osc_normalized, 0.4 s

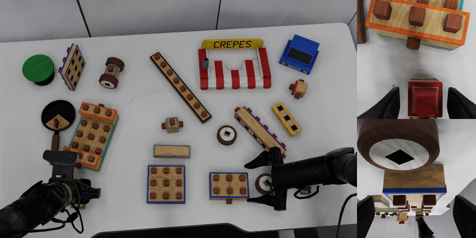R 235 -204 50, 6 71 -70, -100 9 1, 77. L 252 218 49, 36 -4 -93, -12 -99 0, 46. Camera 24 -13 940, 40 -2 -92, -6 -100 0

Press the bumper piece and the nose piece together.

[0.000, 0.000, 0.000, 0.000, 0.000, 0.000, -0.56, -0.077, 0.013, 0.201, 0.000, 0.000, 0.000, 0.07]
